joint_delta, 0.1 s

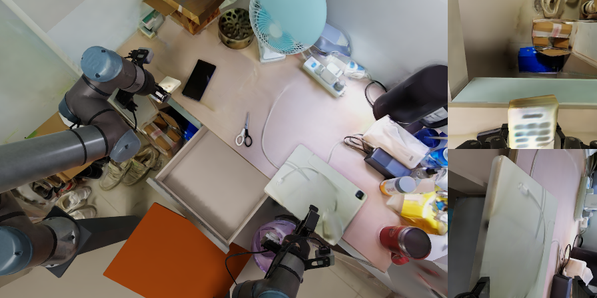R joints 62 -56 152 -239 -69 69, 509 -319 76, 83 -5 -56, 56 10 82, 87. L joints 75 -74 119 -155 -87 -6, 593 299 89, 33 -4 -94, 13 99 0, 48. Camera 384 -91 874, 19 13 -97, 55 -84 0

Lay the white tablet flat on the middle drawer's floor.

R494596539328492589501 L500500500500500500460
